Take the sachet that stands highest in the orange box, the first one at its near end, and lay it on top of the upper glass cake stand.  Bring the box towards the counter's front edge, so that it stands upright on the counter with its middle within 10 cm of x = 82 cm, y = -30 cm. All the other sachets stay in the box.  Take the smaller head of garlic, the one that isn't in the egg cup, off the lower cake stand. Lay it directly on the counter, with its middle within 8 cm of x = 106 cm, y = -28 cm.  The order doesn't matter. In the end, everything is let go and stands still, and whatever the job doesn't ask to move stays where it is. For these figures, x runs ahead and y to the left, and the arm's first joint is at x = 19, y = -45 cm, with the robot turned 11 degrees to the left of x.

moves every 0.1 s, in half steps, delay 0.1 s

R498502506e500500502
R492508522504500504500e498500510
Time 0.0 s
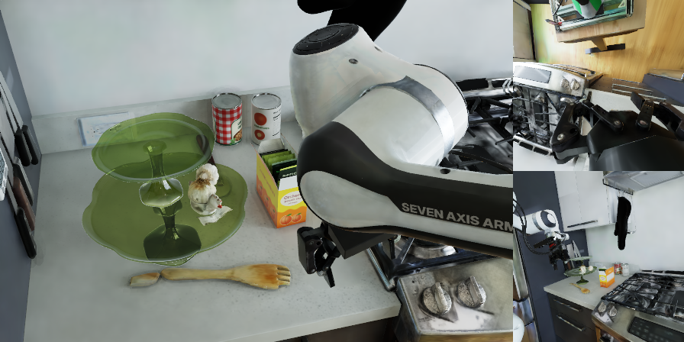C539 R537647373523597499409521464088e605570288

R482516548508500510500e496500520
R474526580514500516500e492500532
R471536608518500520500e488500544
R469546630522500522500e486502554
R467552642524498524500e482504562
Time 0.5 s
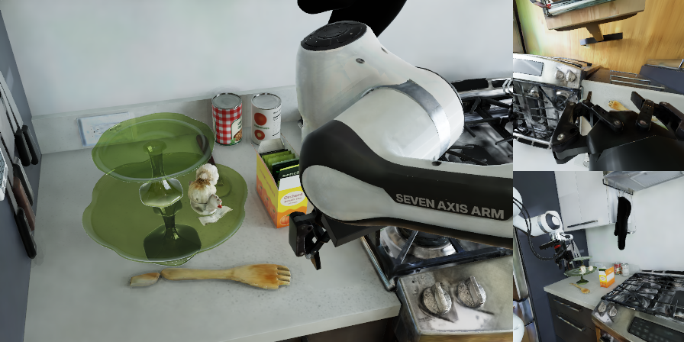C539 R532651388513599507407514467088e603570293

R467554652528498524500e480506568
R469554656530496524500e480508570
R473552656532496524500e478512570
R477548650534494522500e476514566
R483544642534494520500e476516562
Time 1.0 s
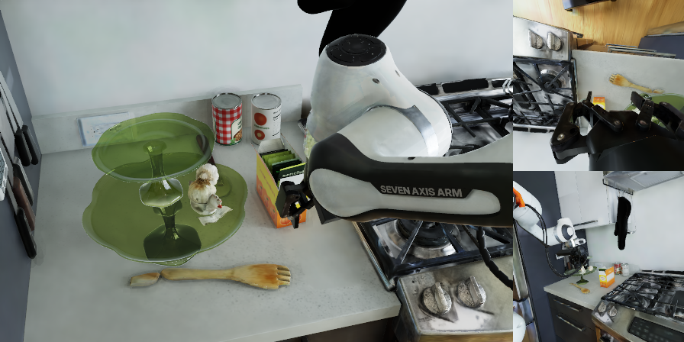C539 R526661417496596526405504470088e599571306

R489538628534494518500e476516558
R495532614532494516500e478516552
R499526598530494512500e480516544
R500520578526494510500e484514536
R500514558522494508500e486510526
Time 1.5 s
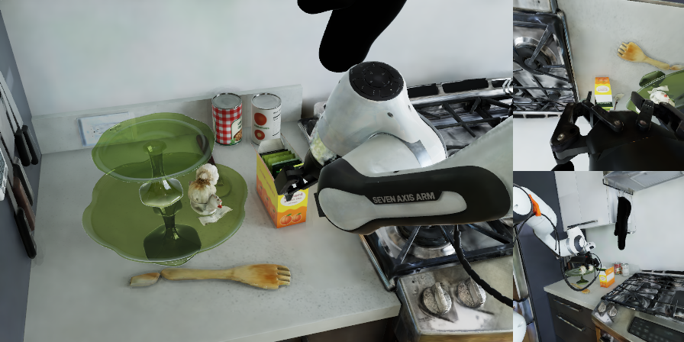C539 R525667440485588544405500469088e595574316

R500508536516494504500e492506516
R500502518510496500500e496502506
R502498506506496500500
R502496502
R502496500
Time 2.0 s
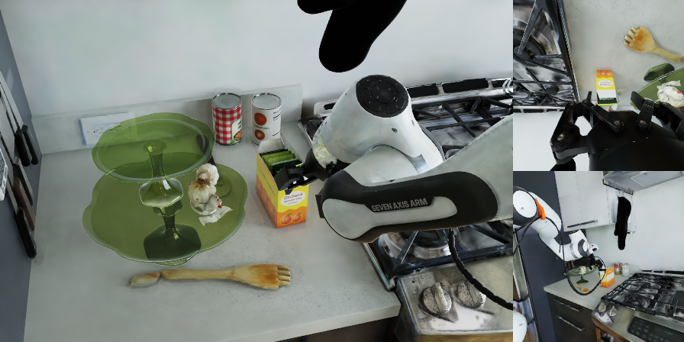C539 R525668444483586549405499468088e594576319

R502496500
R502498500
R504498498
R504500498
R504500496
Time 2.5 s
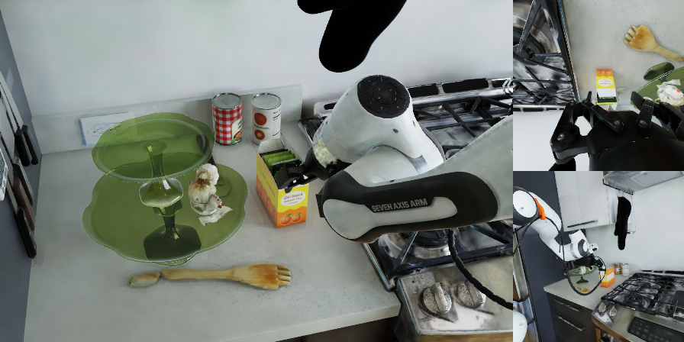C539 R525668445482585550406499467088e594576319

R502498496
R502498496
R502496496
R502496498
R502496498
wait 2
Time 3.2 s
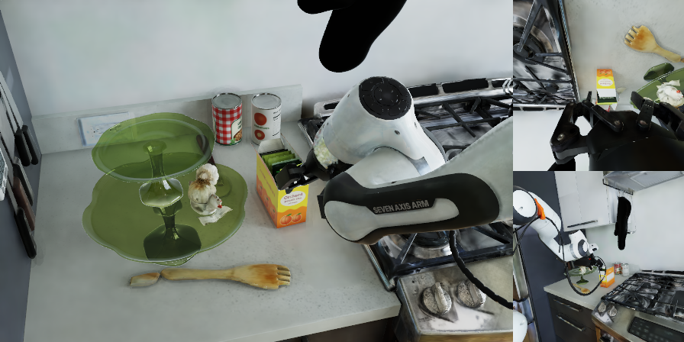C539 R525668444482585550406500467088e594576319

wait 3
R494522520
R486544540
R480560554
R472574572
R468578580
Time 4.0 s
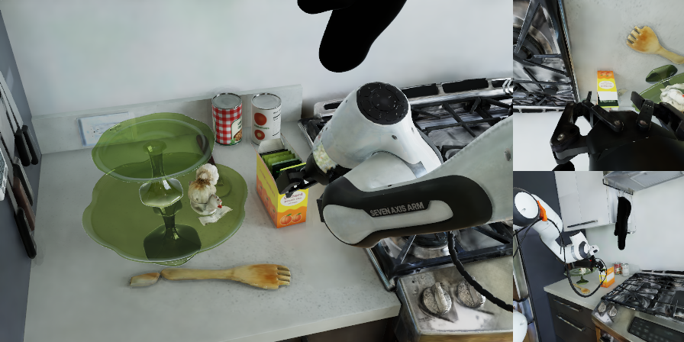C539 R525674447483585549406500467088e592578322

R466574582
R472554570
R476546562
R478540554
R480536548
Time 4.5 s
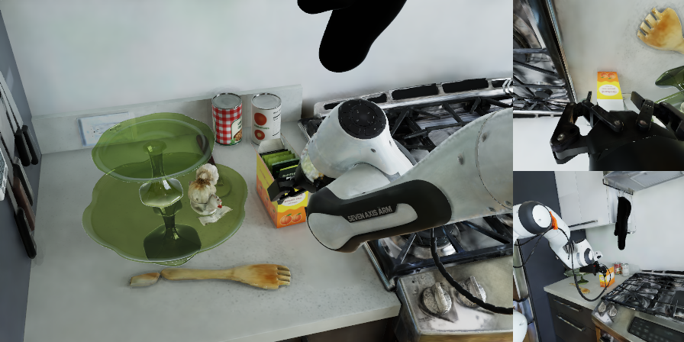C539 R522684455483585549406501466088e586584331

R482534544
R484532540
R486528538
R486526536
R486524534
